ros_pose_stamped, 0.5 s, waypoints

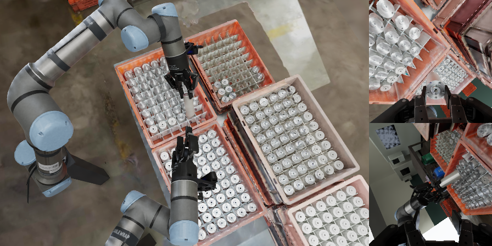R 509 -103 461, 61 74 -28, -50 8 -86, 62. L 628 32 362, -20 -61 -77, 50 -73 46, 35. Camera 370 -273 1265, 19 24 -95, 78 -63 0
right_pose: {position: {x: 0.5088, y: -0.1027, z: 0.4606}, orientation: {x: -0.674, y: 0.432, z: -0.068, w: 0.595}}
right_gripper: {position: 0.0621}
left_pose: {position: {x: 0.6276, y: 0.0315, z: 0.3619}, orientation: {x: 0.914, y: 0.219, z: -0.177, w: 0.291}}
left_gripper: {position: 0.0346}

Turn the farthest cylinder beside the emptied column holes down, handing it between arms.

right_pose: {position: {x: 0.5088, y: -0.1026, z: 0.4606}, orientation: {x: -0.674, y: 0.432, z: -0.068, w: 0.595}}
right_gripper: {position: 0.0616}
left_pose: {position: {x: 0.6016, y: 0.0549, z: 0.4069}, orientation: {x: 0.799, y: 0.203, z: -0.307, w: 0.475}}
left_gripper: {position: 0.0000}
